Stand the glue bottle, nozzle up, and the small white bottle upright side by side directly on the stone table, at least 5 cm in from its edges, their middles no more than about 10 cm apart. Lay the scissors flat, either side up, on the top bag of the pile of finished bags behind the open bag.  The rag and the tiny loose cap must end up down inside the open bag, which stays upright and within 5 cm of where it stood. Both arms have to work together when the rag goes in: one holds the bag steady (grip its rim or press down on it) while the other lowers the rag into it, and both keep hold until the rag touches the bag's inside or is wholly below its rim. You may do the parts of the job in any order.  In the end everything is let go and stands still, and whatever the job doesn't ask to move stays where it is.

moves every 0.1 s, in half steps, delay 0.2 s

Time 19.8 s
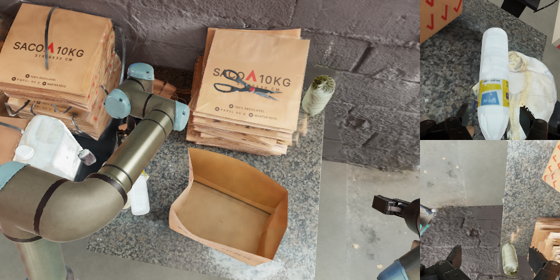C566 R612710303508589545402499519087 L441794359482582446407468481067

L492548457489498507500
L492542465
L493534471
L494528477
L496522481
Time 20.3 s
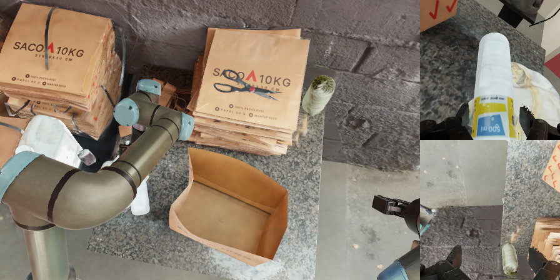C566 R612710303508589545402499519087 L439804349479575438410460482067

L499512492500500500460
L500506496500500500460
L502500502500500500460
L502500500500500500460
L502500500500500500460
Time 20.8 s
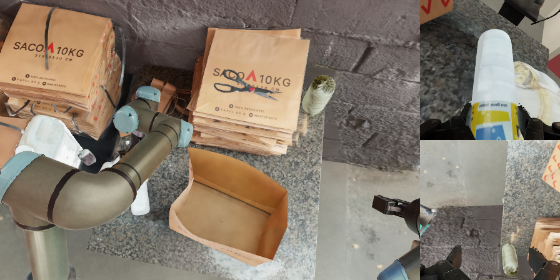C566 R612710303508589545402499519087 L438807347479575438410460482059

L500500500500500500460
hold
hold
hold
hold
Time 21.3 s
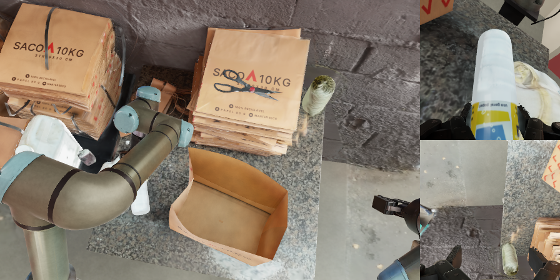C566 R612710303508589545402499519087 L438807347479575438410460482059

hold
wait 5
L506474501502500498490
L510446501502502498490
L519418506515510491490
L525414511524518486490
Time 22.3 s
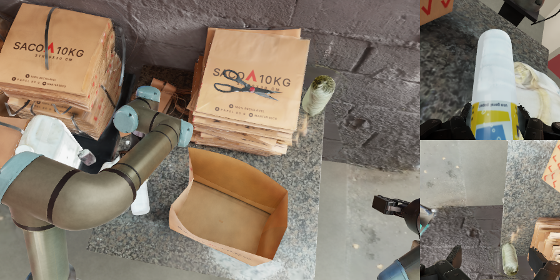C566 R612710303508589545402499519087 L439803347479576438410461482059

L530422517540530478490
L536434522549538473490
L538442524555544470490
L540442526555544470490
L538444526555542470490
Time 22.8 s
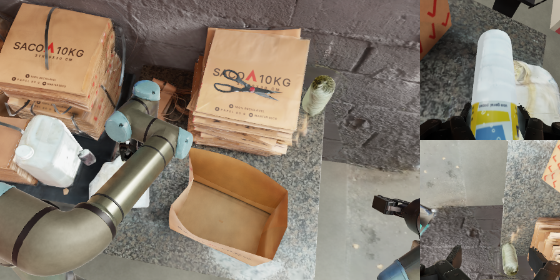C566 R612710303508589545402499519087 L446787351483593468402480495059

L540444526556542468490
L539452528556542468490
L541460532555542470490
L542476537555542470490
L542484539555542470490
